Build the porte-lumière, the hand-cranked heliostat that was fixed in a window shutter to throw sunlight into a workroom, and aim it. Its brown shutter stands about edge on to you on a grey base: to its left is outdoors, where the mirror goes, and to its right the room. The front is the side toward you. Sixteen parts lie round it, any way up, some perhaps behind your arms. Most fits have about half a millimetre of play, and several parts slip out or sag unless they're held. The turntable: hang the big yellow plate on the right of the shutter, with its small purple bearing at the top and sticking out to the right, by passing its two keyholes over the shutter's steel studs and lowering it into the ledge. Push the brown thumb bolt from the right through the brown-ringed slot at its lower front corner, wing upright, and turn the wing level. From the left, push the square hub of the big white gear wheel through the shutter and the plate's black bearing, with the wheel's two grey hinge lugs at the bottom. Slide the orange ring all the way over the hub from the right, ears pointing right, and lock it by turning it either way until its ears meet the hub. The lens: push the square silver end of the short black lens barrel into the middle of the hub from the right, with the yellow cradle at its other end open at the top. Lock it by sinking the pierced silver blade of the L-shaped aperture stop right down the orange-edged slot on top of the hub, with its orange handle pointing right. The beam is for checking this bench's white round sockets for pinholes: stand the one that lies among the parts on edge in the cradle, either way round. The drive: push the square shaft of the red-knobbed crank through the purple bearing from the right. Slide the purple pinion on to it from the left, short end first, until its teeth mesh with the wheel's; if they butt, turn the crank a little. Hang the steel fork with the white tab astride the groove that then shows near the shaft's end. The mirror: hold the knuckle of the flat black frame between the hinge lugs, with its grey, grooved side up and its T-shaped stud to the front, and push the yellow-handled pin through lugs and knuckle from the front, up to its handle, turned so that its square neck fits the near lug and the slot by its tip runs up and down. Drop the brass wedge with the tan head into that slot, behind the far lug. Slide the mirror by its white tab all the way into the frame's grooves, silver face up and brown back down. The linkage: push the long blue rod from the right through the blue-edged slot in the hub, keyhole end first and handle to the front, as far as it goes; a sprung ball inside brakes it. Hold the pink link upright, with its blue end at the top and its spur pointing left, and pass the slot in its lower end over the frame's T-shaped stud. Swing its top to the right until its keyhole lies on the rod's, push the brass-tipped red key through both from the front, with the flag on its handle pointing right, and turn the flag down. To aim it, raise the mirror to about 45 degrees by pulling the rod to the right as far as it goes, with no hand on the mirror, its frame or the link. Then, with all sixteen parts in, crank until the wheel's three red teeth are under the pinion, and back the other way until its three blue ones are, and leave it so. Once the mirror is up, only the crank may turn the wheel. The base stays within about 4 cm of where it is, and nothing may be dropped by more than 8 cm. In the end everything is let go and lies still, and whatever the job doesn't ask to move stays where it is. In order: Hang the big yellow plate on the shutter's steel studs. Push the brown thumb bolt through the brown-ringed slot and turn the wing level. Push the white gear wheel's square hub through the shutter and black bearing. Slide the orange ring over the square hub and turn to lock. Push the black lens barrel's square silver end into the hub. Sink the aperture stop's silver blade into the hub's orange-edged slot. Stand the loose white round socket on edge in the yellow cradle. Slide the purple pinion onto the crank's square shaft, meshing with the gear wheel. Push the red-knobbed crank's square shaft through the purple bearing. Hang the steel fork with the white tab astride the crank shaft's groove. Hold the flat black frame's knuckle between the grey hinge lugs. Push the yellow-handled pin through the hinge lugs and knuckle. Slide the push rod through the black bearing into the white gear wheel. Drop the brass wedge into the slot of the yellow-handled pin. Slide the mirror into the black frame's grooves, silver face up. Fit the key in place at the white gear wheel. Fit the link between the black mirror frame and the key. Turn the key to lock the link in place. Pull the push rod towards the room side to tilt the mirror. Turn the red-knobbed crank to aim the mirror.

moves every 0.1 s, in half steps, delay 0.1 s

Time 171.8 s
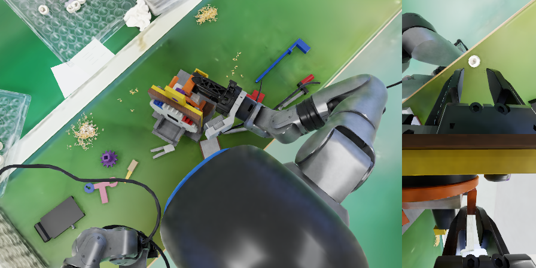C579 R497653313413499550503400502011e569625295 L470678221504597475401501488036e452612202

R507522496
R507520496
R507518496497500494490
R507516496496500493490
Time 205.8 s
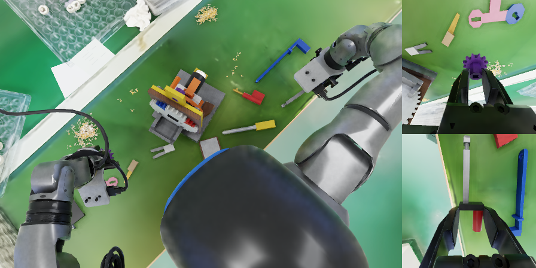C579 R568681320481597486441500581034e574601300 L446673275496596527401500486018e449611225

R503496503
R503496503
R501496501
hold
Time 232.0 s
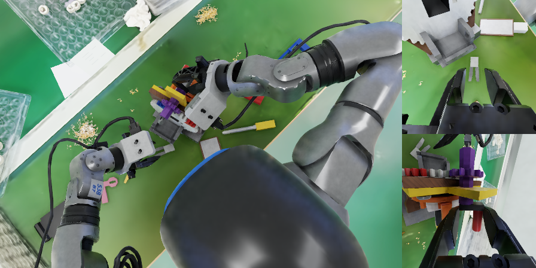C579 R491643307429568515439429534034e567602305 L477677278561575526536503407030e455626224

R499500493 L500514503497500503500
R499500493 L501512504
R499500493 L497508506
R499500493 L499504504
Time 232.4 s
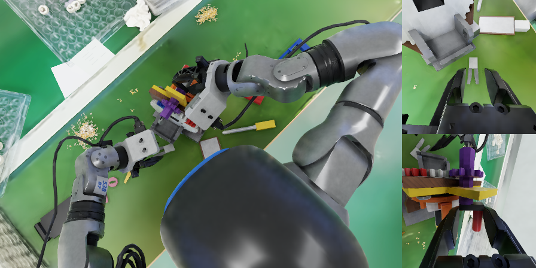C579 R491643307429568515439429534034e567602305 L478679279561576524535501406030e456627225

R499500493 L496502501
R499500493 L493500501
R499500493 L496500501
R497500494 L496500501
R499500493 L496500501
R499500493 L496500501
R499500493 L496500501
R499500493
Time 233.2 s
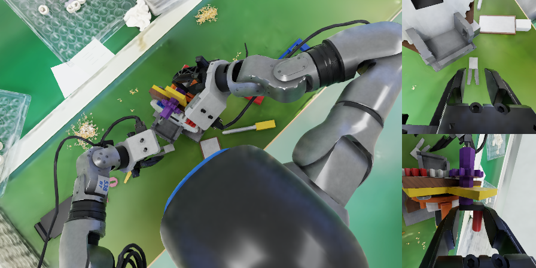C579 R491643307429568515439429534034e567602305 L478680279561576524535501406030e456628225

R499500493
R499500493
R499500493
R499500493 L506508503499502501500
R499500493 L510518504
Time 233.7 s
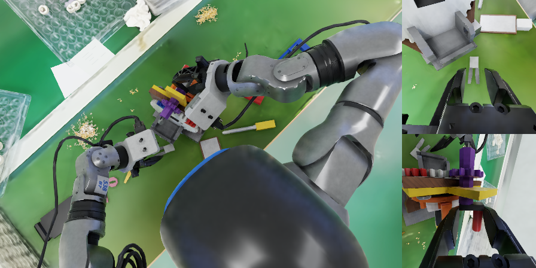C579 R491643307429568515439429534034e567602305 L478680279560576524536501407030e456628226

R499500493 L511524506
R499500493 L513528504
R499500493 L514528503
R499500493 L516528501
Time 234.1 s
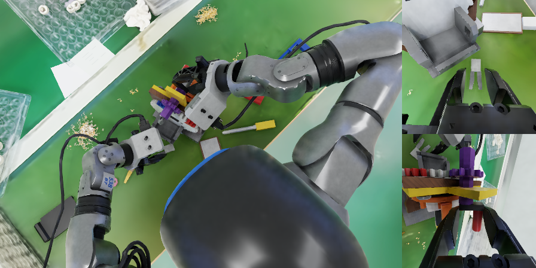C579 R491643307429568515439429534034e567602305 L480683281560576524535501406030e458629228

R499500493 L511522500
R499500493 L510518498
R499500493 L508514497
R499500493 L508512497
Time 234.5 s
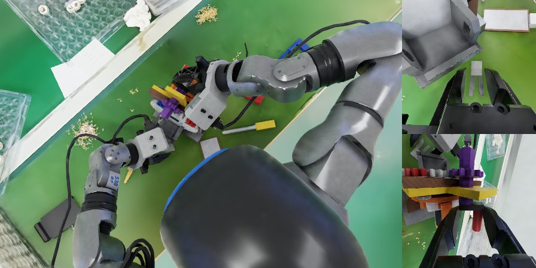C579 R491643307429568515439429534034e567602305 L482687281560576524536501407030e460631229

R499500493 L506508497
R499500493 L504506496
R499500493 L504504496499502501470
R499500493 L506504497499502501470
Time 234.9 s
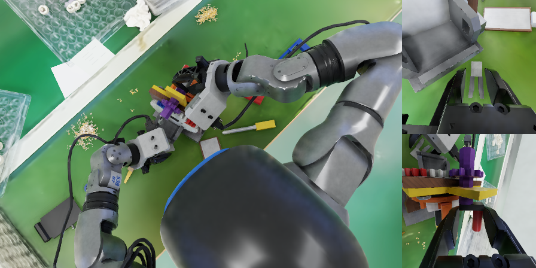C579 R491643307429568515439429534034e567602305 L482687281560577524536501407024e460632229

R499500493 L506504497499502501483
R499500493 L504504496497502500483
R499500493 L503504497497502500483
R499500493 L503504497
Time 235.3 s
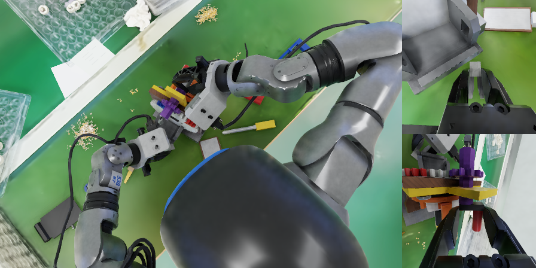C579 R491643307429568515439429534034e567602305 L482687281560577524535502406018e460631229

R499500493 L500504497
R499500493 L496496496
R499500493 L493488496
R499500493 L487476493
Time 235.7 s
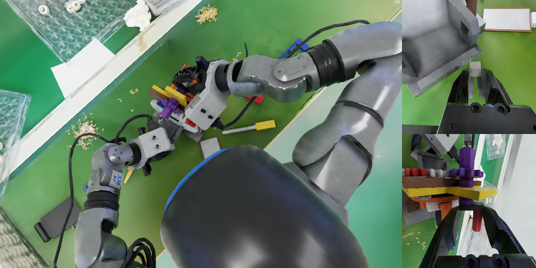C579 R491643307429568515439429534034e567602305 L482687281560577523535501406018e460631229

R499500493 L480464495
R499500493 L476448499
R499500493 L473438502507500496490
R499500493 L484454504506500497490
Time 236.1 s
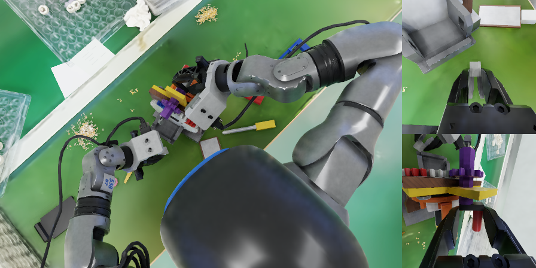C579 R491643307429568515439429534034e567602305 L478683278558579521535500406018e457629227

R499500493 L497472509506500497490
R499500493 L503482511504500496490
R499500493 L499486510504498496490
R499500493 L497486511506498497490
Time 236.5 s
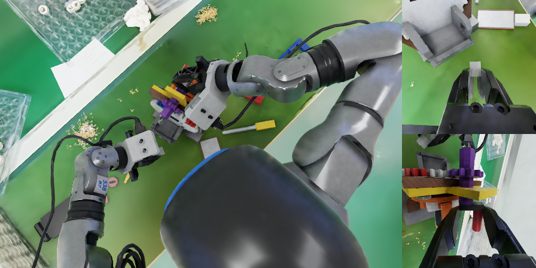C579 R491643307429568515439429534034e567602305 L477680277559578521534500406018e456627225

R497500494 L497488511506498497490
R499500493 L497490509
R499500493 L497494506
R499500493 L499496501
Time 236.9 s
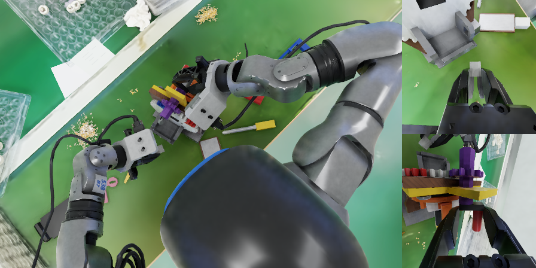C579 R491643307429568515439429534034e567602305 L477679279560577523534501406018e456627225

R499500493
R499500493
R499500493
R499500493
R499500493 L490486482496490490490
R499500493 L478470465491478480490
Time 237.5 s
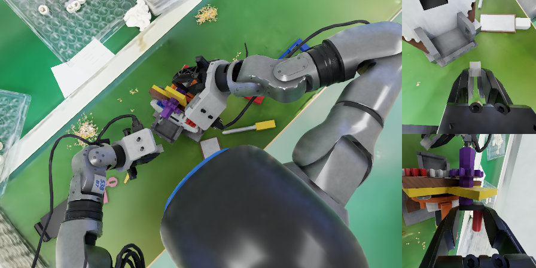C579 R491643307429568515439429534034e567602305 L476678279560577523535501407018e455626224

R499500493 L474450463495470470490
R499500493 L481434473501470465490
R499498493500498506490 L487420490512476467490
R499498493504498513490 L493414501520480469490
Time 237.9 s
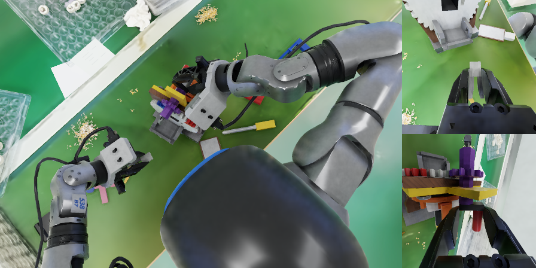C579 R492643307428568515439428534034e567602305 L471669273566567533550493414018e453623216

R497498492504498513490 L497434506518486479490
R497498492506498514490 L500434511522490480490
R499500493507498515490 L502426516528490480490
R499500493506498514490 L499442513524492484490
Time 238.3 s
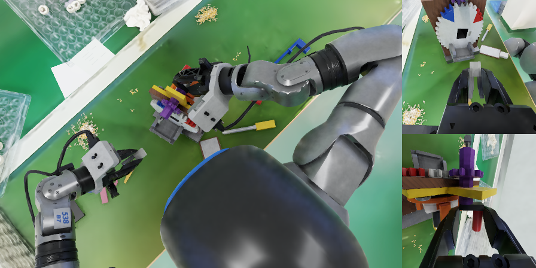C579 R492643307424562518445423532034e569602304 L470657273571553546557495418018e452620210

R497500492506496514490 L502438516527492484490
R499500493509496517490 L500430520532490484490
R499500493510498521490 L502420521539490480490
R499500493510498521490 L503420523541490478490e511520489
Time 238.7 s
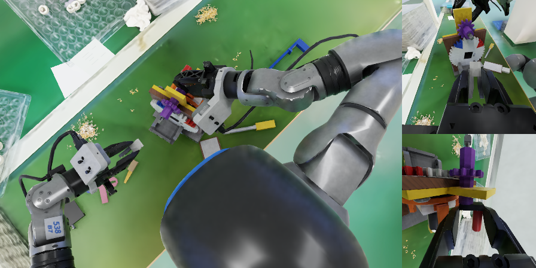C579 R492643307418553522453416527034e570603303 L471646276573537557560504420018e453620208

R499500493510498521490 L502426521541490478490e513526493
R499500493510496521490 L500428520541490478490
R499500493510496521490 L496432516539488480490
R500500492510496521490 L497440514539488477490
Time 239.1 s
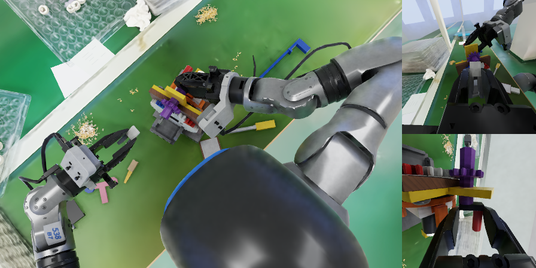C579 R492642307412540525464409520034e572606301 L471633280573512567566514426018e455624207

R499500493510498521490 L497448511538488476490
R499500493511498520490 L497454511537488474490
R499500493511498520490 L493466510534486471490
R500500492511496520490e508532483 L496474510532486470490
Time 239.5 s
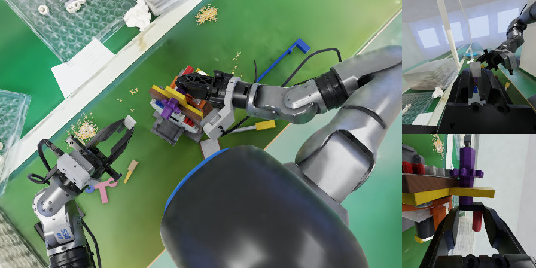C579 R492642307408527528476404513034e573609300 L472624283569485571573519434018e458629208

R500500492510496521490e508532483 L499488510529486470490
R499498493512496523490 L503496511528486469490
R499500493511496520490 L516510513525486466490
R500502492511496520490 L526518514522488466490
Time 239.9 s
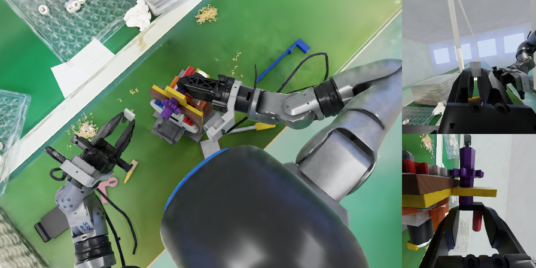C579 R492642307405512529489401506034e574614297 L473621285557458570581516444018e464637211

R498502490510496518490 L534524514515494473490
R497502492509496514490 L538526512508498483490e550532521
R497502492506496508490 L538526510503500489490e543524514
R497502492503496506490 L535522507503500491490
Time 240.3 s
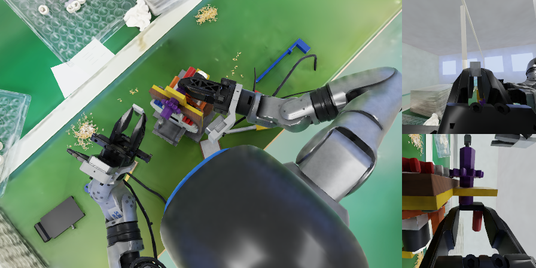C579 R492641306405500530499400499034e574618296 L477623288544440567586506450018e472644216

R497502492503496506490 L531516505503502494490
R497502492 L525514503
R497502492 L524518501
R497502492 L525524503497506500490
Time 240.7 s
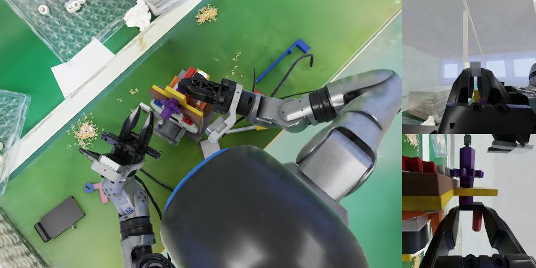C579 R492641306404497529502400497034e573619295 L479624289540436566587504451018e477646218

R497502492 L525526503499506499490
R497502492 L525526503
R497502492 L523520500
R497502492 L520514500
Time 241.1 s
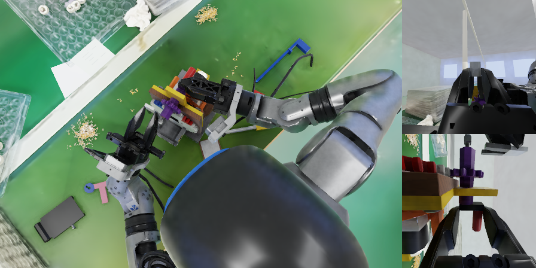C579 R492641306404497529502400497034e573619295 L481626289540436566587504451018e478647219

R497502492 L518510498
R497502492 L518510498
R497502492 L520508500
R496500493 L520508500
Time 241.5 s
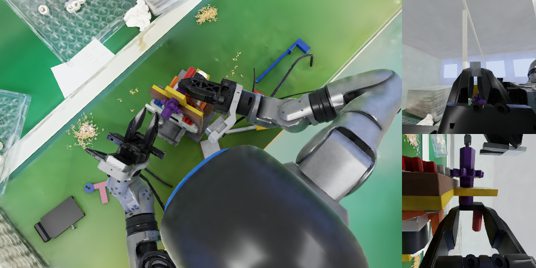C579 R492641306404497529502400497034e573619295 L481627289540436566587504451018e479647219

R496500493 L514506500
R497502492 L508504500
R497502492 L506502500
R497502492
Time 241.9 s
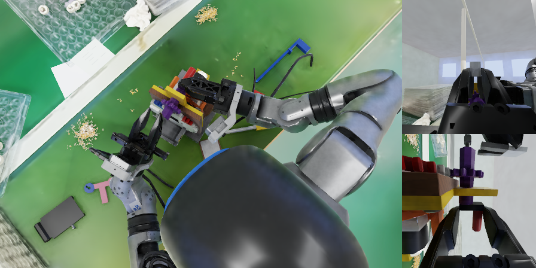C579 R492641306404497529502400497034e573619295 L483628289541437566586503449018e479647219

R497502492
R497502492
R497502492
R497502492 L504500499501498496490
R496502493 L507502496500494494490
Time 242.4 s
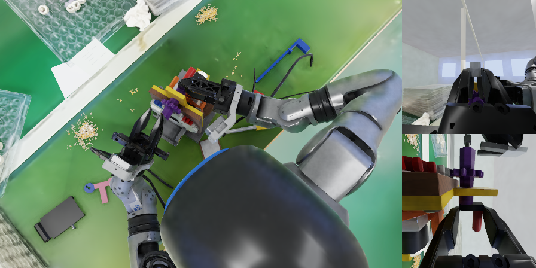C579 R492641306404497529502400497034e573619295 L483628289541437566586503449018e479647219

R497500492 L506502497501496496490
R497502492 L504498499
R497502492
R497502492
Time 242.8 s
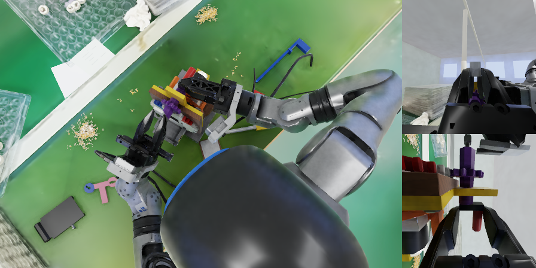C579 R492641306404497529502400497034e573619295 L484629288539436566587501451018e481648218

R496502493
R497502492
R497502492
R497502492
R497502492 L499502501
R496500493 L499504501
R496500493 L497506500
R497502492 L497508500
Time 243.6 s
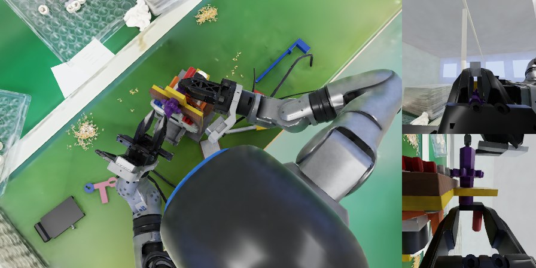C579 R492641306404497529502400497034e573619295 L484629289539436566587502450018e481648219

R497502492 L496506499
R497502492 L496506499
R497502492 L497508500
R497502492 L497508500
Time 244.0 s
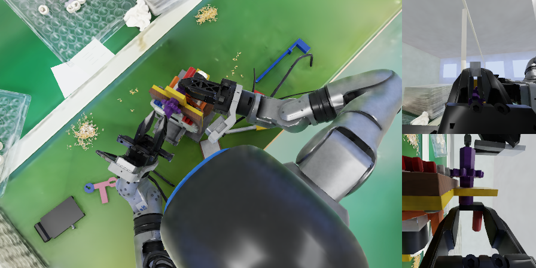C579 R492641306404497529502400497034e573619295 L484630288540436566587502450018e481648219

R497502492 L496510501
R497502492 L496512501
R497502492 L496514501
R496502493 L497516500
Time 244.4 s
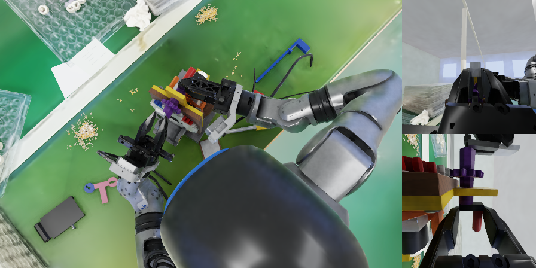C579 R492641306404497529502400497034e573619295 L484632288540436566587502450018e482648220

R496500493 L497514500
R497502492 L497514500
R497502492 L499516499
R497502492 L499516499
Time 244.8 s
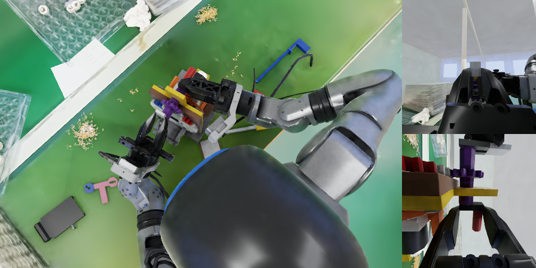C579 R492641306404497529502400497034e573619295 L484634289539436566587502451018e483648221

R497502492 L499516499
R497502492 L499516499
R497502492 L499514499
R496500493 L499516499
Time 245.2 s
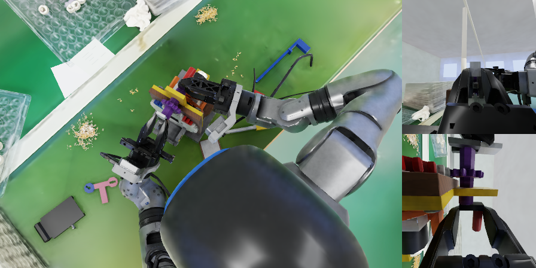C579 R492641306404497529502400497034e573619295 L484637288539436566587502450018e483648223

R497502492 L499516499
R497502492 L499516499
R497502492 L499510499
R497502492 L499506499
